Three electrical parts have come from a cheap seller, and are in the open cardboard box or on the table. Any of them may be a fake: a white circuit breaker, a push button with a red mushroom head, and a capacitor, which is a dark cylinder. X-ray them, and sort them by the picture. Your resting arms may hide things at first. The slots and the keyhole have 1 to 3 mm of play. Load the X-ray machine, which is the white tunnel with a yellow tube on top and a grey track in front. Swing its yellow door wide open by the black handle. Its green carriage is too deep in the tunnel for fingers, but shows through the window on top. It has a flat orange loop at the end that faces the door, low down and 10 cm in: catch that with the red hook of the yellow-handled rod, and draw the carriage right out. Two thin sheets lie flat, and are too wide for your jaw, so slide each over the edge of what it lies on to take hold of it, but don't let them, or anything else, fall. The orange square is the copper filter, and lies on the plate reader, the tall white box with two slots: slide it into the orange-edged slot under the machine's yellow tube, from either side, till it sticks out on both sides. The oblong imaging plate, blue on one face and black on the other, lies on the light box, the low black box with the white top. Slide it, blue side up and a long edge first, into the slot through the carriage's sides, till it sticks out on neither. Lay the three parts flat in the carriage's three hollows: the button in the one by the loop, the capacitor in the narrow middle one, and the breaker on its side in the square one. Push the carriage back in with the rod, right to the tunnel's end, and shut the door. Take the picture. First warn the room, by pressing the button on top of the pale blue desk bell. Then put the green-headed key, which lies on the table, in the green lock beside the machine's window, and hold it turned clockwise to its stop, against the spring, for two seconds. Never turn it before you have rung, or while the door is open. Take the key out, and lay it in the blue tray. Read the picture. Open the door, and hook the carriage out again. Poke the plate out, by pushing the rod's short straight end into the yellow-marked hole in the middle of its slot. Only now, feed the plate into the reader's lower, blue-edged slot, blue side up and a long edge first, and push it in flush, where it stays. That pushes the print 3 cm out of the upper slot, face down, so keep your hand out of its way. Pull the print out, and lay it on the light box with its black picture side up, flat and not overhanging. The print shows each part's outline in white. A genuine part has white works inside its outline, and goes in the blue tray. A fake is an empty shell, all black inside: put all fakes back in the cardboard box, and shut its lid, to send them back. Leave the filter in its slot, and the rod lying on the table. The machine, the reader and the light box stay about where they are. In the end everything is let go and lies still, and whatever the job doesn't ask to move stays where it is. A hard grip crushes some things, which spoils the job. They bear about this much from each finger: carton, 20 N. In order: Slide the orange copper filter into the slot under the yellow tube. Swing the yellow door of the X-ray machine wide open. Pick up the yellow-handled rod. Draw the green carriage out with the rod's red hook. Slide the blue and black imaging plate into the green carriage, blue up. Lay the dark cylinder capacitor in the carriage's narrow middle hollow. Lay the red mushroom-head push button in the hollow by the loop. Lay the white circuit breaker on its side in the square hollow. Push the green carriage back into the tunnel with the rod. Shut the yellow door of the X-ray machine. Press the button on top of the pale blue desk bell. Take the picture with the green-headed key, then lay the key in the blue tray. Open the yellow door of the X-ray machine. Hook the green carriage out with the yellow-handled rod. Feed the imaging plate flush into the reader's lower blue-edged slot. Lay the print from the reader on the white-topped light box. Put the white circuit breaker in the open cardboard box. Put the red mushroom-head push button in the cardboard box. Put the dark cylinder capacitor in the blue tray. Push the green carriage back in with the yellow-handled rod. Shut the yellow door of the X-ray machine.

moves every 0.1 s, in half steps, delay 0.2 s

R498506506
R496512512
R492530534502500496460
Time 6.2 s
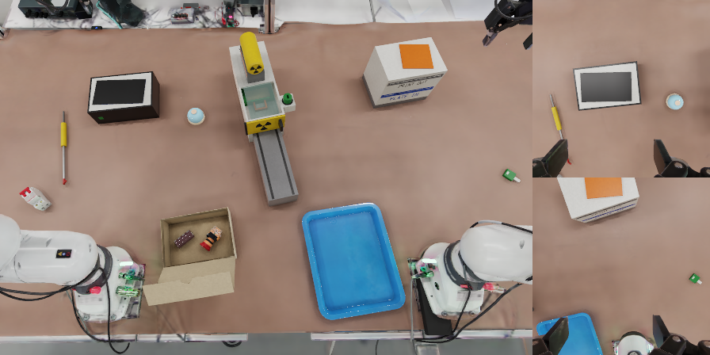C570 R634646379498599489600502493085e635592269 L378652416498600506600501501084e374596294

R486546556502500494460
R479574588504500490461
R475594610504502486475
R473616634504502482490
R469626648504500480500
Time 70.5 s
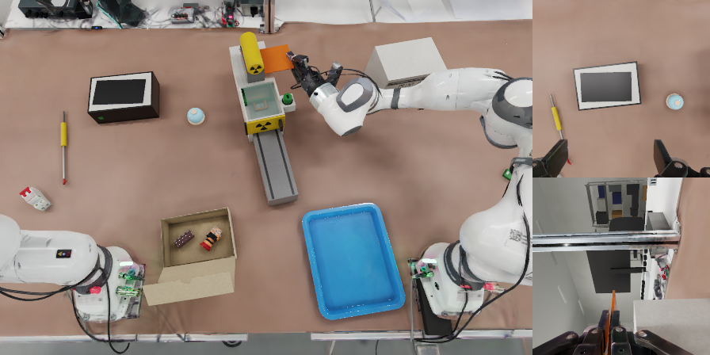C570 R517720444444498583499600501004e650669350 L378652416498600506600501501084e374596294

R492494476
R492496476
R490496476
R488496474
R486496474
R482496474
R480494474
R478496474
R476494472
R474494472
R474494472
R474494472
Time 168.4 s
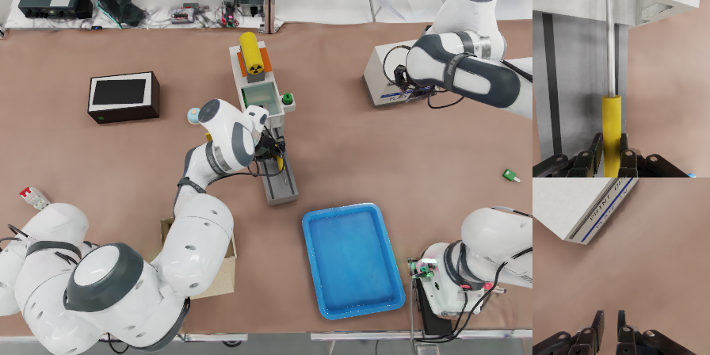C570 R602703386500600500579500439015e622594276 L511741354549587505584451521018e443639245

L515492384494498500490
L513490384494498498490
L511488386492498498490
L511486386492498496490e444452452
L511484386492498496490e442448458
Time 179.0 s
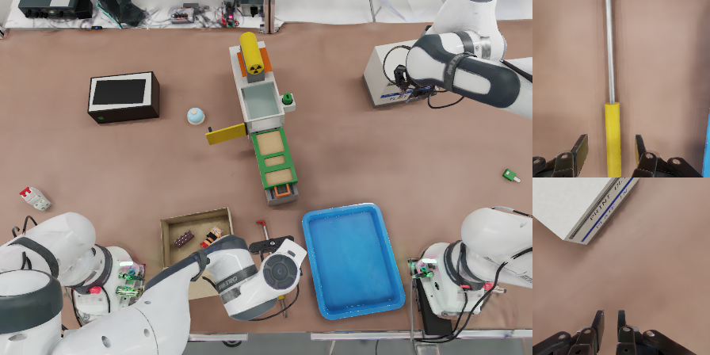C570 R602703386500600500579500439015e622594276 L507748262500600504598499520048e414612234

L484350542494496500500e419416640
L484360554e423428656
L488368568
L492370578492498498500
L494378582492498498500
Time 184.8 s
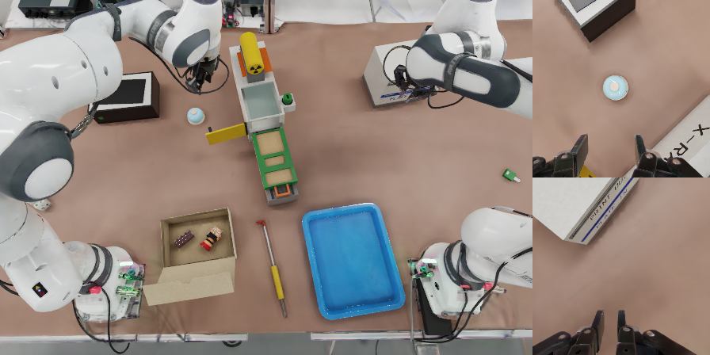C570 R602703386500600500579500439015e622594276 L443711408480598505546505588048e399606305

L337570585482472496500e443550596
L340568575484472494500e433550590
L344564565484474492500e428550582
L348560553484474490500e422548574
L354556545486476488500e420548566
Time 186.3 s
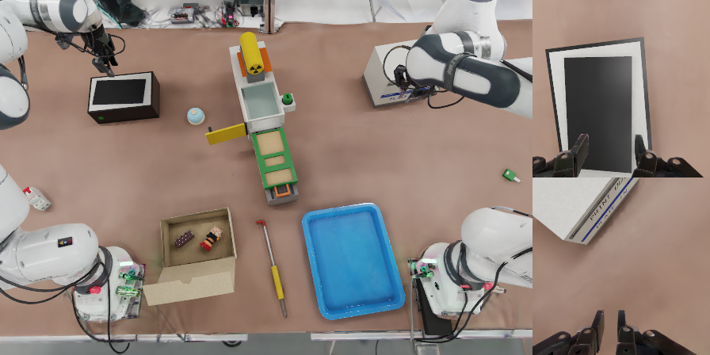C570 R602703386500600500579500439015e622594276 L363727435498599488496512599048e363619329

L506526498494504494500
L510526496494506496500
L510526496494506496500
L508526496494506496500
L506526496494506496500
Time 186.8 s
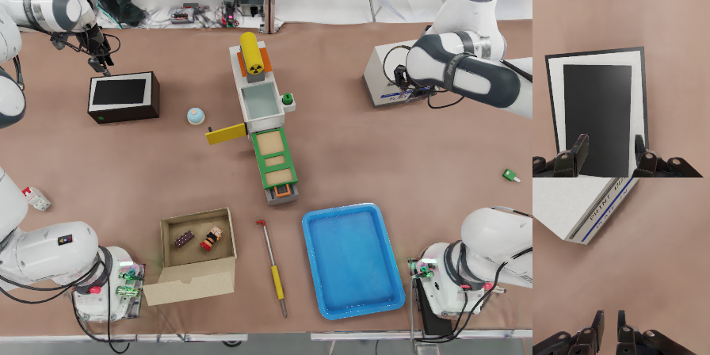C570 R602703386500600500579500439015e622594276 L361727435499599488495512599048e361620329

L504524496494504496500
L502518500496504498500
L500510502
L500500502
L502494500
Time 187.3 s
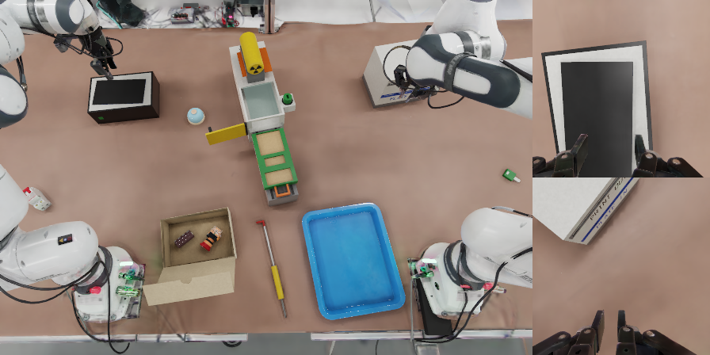C570 R602703386500600500579500439015e622594276 L362731434501599485497515599048e360622330

L502492498
L500494496
L500496494
L500498494
L500498494
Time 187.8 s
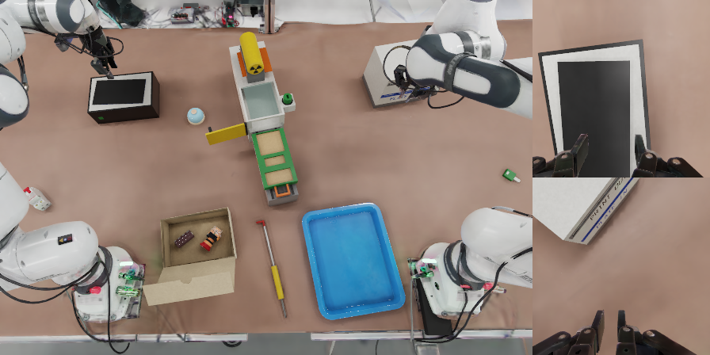C570 R602703386500600500579500439015e622594276 L362731435501599485498515599048e360623331

L498498494
L500498494
L500498494
L500504494
L500512494
L502528494
L502544498
L502556502
L502566508
L500564512
L500560514
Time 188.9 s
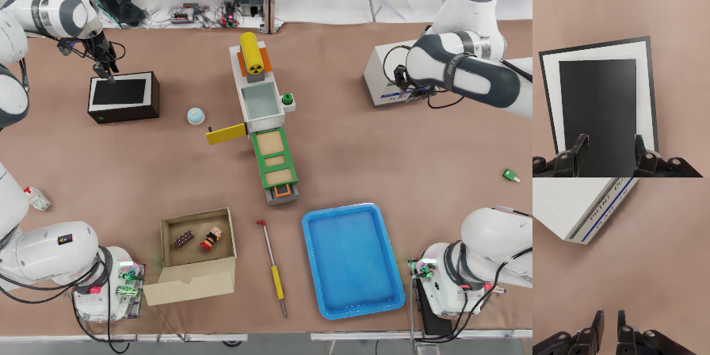C570 R602703386500600500579500439015e622594276 L363736433500599484499516599048e360624332

L498546516
L498534516
L498522518
L498516518
L498514516
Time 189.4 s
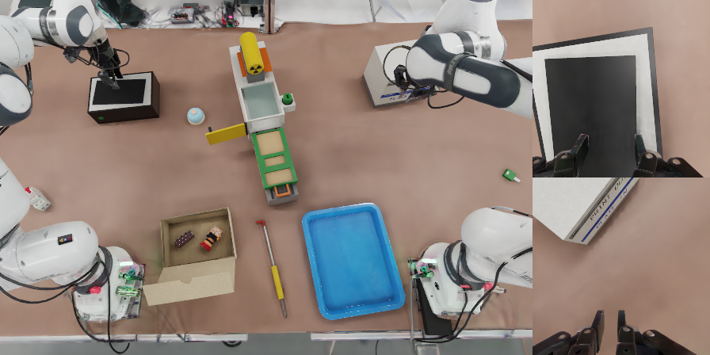C570 R602703386500600500579500439015e622594276 L363742432501599483499517599048e359626333

L498514516
L498514516
L498514514
L500514510
L502510506
L502504506
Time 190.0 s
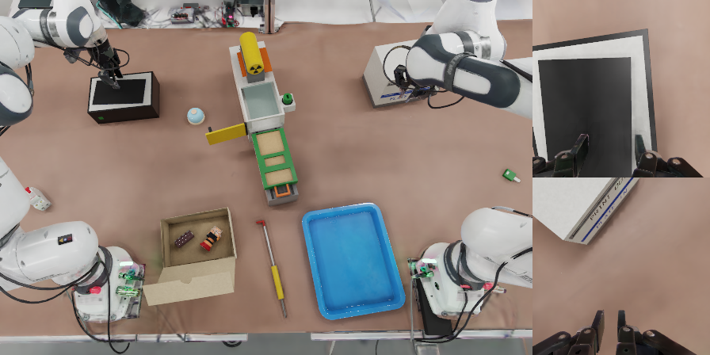C570 R602703386500600500579500439015e622594276 L362743434501599485498515599048e359626333

L502498504
L500498504
L500498504
L500498504
L500498502
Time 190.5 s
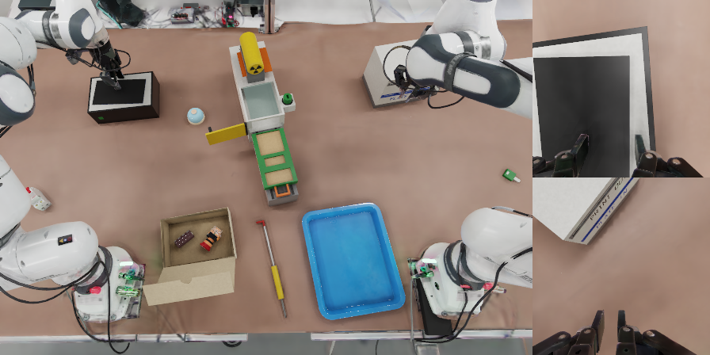C570 R602703386500600500579500439015e622594276 L363744434500599486498514599048e360627334

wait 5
L500498496
L500498492
L500498488
L500500482
L500500476
L500500470
L500498464
L500498454
L500498446
L500498438
L500498432
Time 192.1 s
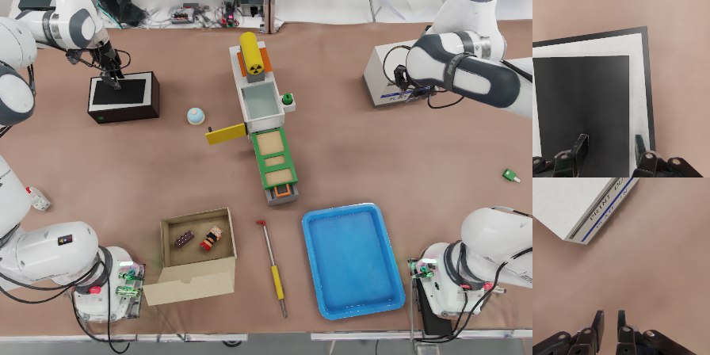C570 R602703386500600500579500439015e622594276 L363744433500599486498514599048e360626333

L498498430
L498498428
L498498428
L500498428
L500498430
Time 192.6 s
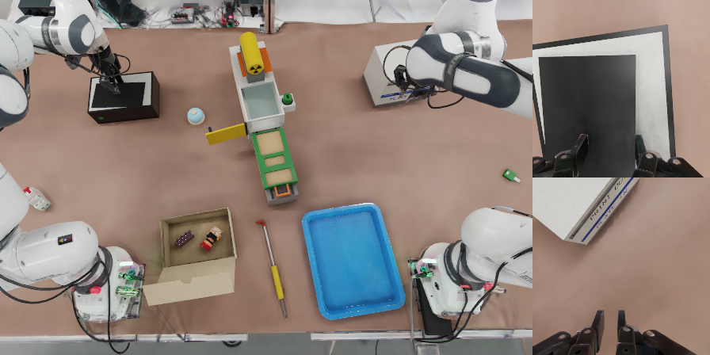C570 R602703386500600500579500439015e622594276 L363744428499599486498514599049e360622330

L502498432
L504498438
L504498444
L504498454
L506498460498498494500
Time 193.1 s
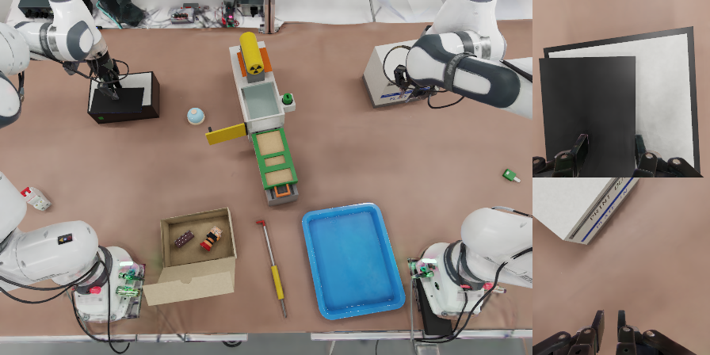C570 R602703386500600500579500439015e622594276 L363744422498599486498514599049e360618327

L506498464498498494500
L506498466498498494500
L506498466498498494500
L506498468
L506498474
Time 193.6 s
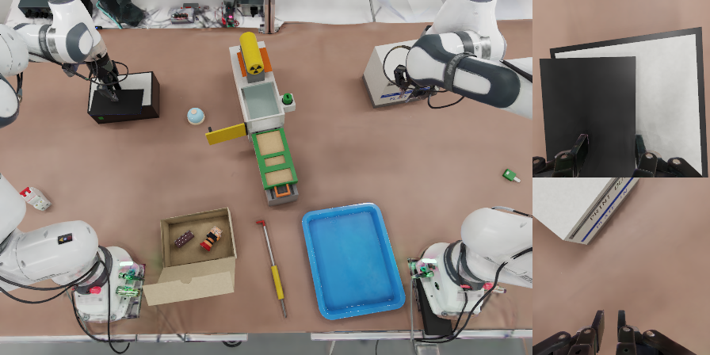C570 R602703386500600500579500439015e622594276 L362744421499599485498515599049e360617326

L506500482
L506500492
L504500500
L502500506
L500500508
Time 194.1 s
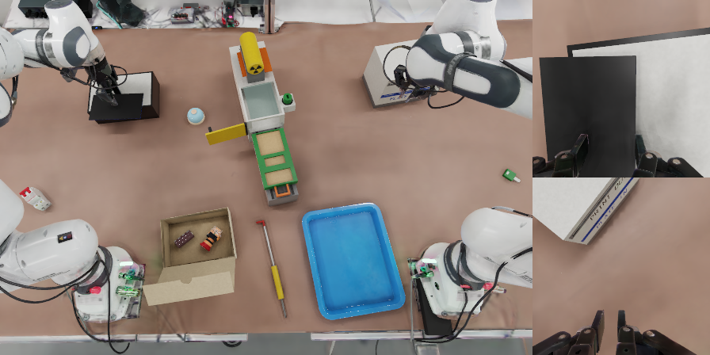C570 R602703386500600500579500439015e622594276 L363744416501599484497516599049e360615324

L500500508
L500500508
L500500508
L500500508
L500500506
L500500506
L500500504
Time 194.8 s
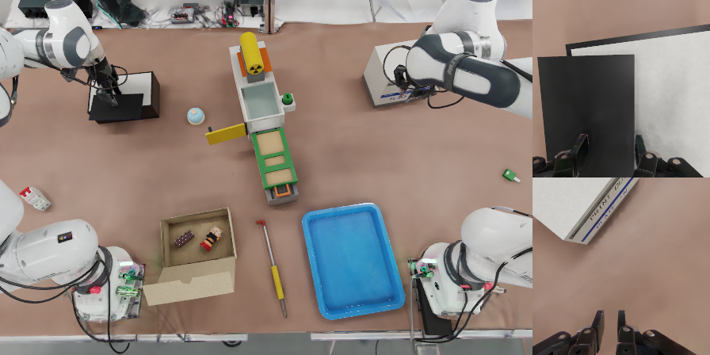C570 R602703386500600500579500439015e622594276 L363743417501599485498515599049e360615323

hold
hold
hold
L500504500
L500504500
L500504500
L500504500
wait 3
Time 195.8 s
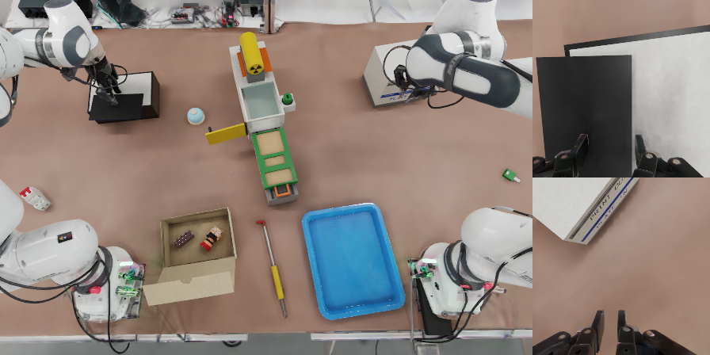C570 R602703386500600500579500439015e622594276 L363743417501599485498515599049e360615324

hold
hold
hold
hold
hold
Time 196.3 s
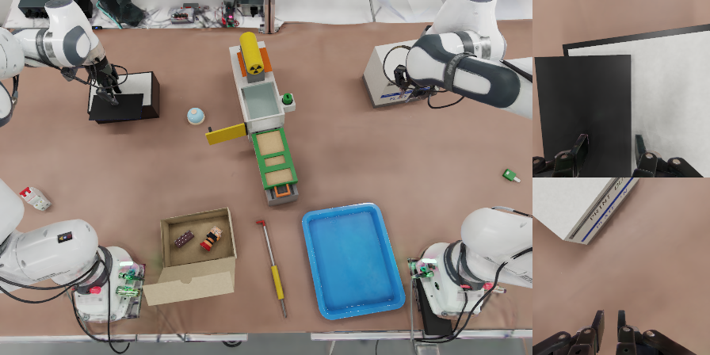C570 R602703386500600500579500439015e622594276 L363743417501599485498515599049e360615324

L500496500
L498492500
L498480496
L498468492
L502446472498496498500
L504426452496494494500
L512410418486484482478
L519404390476474470478
L531418360462458452479
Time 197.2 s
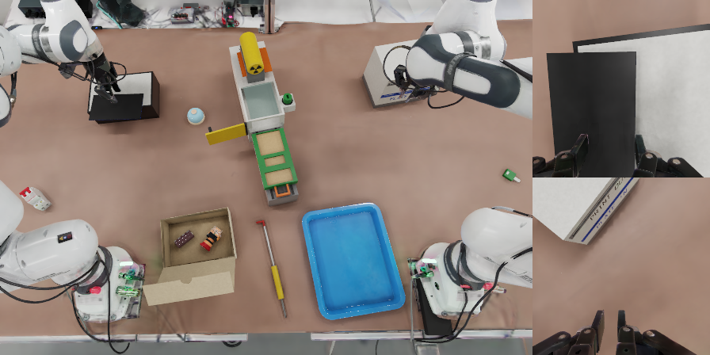C570 R602703386500600500579500439015e622594276 L365737415506598481496519598047e359613321

L541434346452444438495
L555460344448434426500
L565480346446430422500
L579492352450424420500
L593498357452422420500
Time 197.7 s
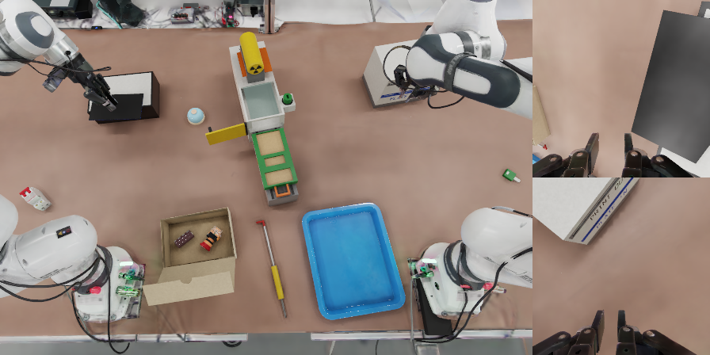C570 R602703386500600500579500439015e622594276 L375724391554576464480553582026e355609314

L607500371456416424500
L617498381458414426500
L608492417462410432500
L598486445464408436500
L550480490466406440500
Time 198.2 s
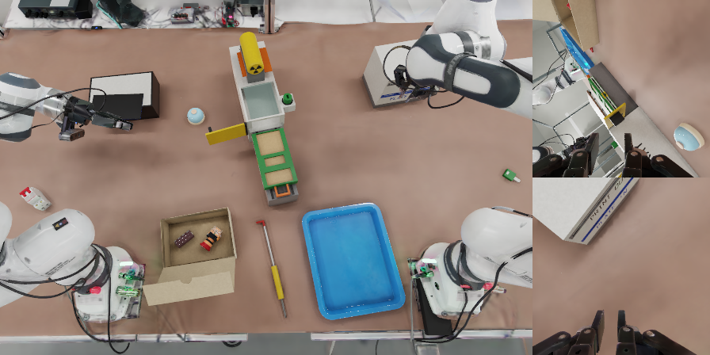C570 R602703386500600500579500439015e622594276 L395722374597525493483583553026e346609310

L506478520468402444500
L442488536468398448500
L398500535470394450500
L368520517470390456500
L358534499470388462500
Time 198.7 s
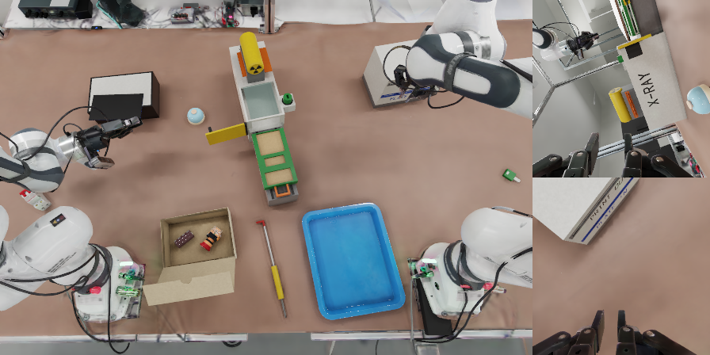C570 R602703386500600500579500439015e622594276 L394718383584492554490595529026e341610307

L368554483468392468500
L386566475468400474500
L422582482472420480500
L454594492476438484500
L484598502482460488500
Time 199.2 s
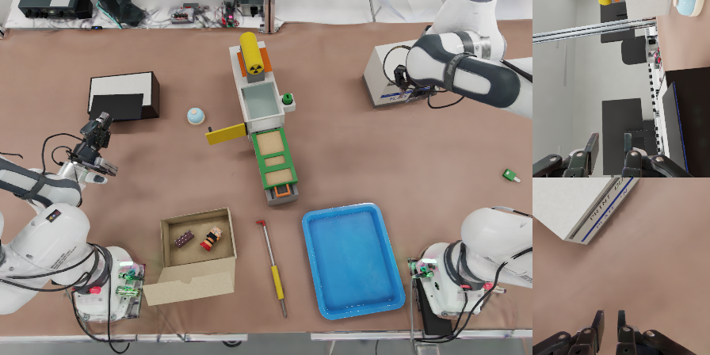C570 R602703386500600500579500439015e622594276 L364726388526493596495600508026e332614306

L504600510488476490500
L518582510492490490500
L524564510494498490500
L528540502496502492500
L528520494496502494500
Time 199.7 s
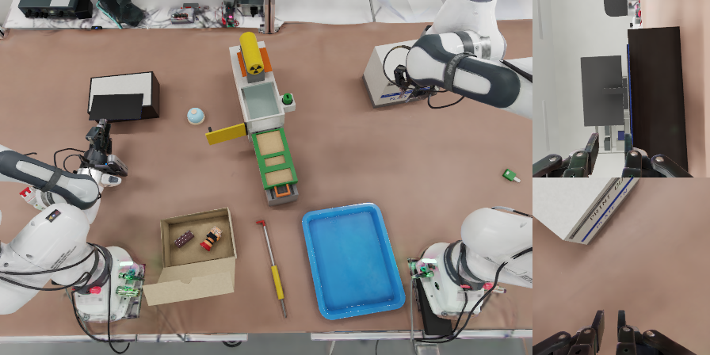C570 R602703386500600500579500439015e622594276 L359741392506499600497600502026e324624311

L530506486496504494500
L500500500500500500500
L500500500
hold
L508504494
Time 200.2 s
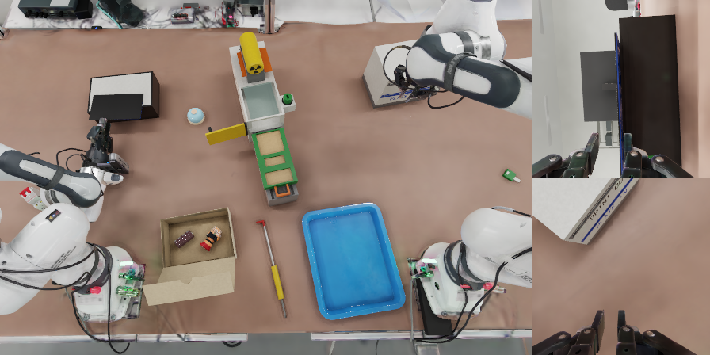C570 R602703386500600500579500439015e622594276 L355742394504496600496600504026e322629313

L514506490
L518508488
L518508488
L518508488
L518508484494504496500
L518508482492504494500
L520508474486506492500
L520508468482510490500
L526508464478510490500
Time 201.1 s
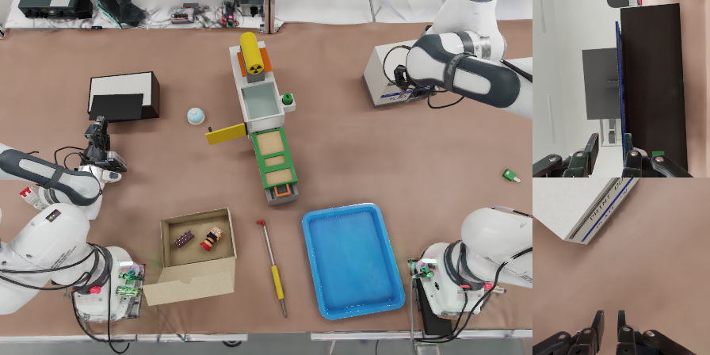C570 R602703386500600500579500439015e622594276 L354741395503495600495600505026e322628313

L528502462478510490500
L534496468482508492500
L540488478488506492500
L544484488494504494500
L546484492496502494500
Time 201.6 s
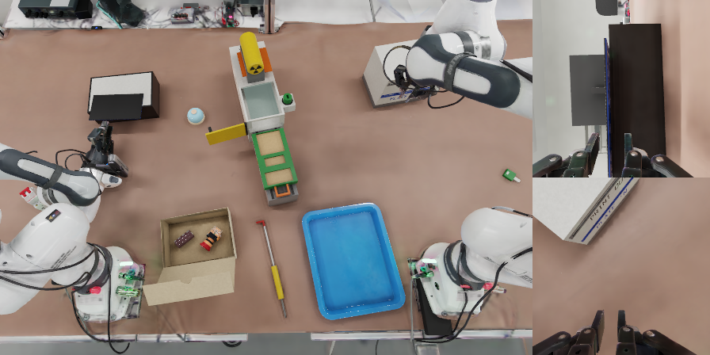C570 R602703386500600500579500439015e622594276 L358746392507505600499600495026e323626312

L540486494496502496500
L536488494
L528490492
L524490492
L520490490
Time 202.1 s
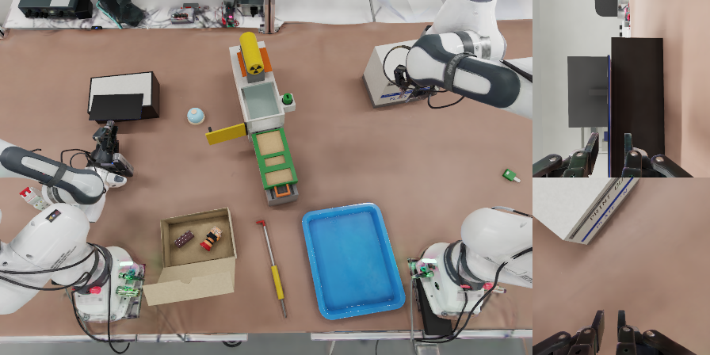C570 R602703386500600500579500439015e622594276 L362745392507506600501600494026e324626313

L518490490
L518490490
L518490490
L516490492
L510490494
L502490498
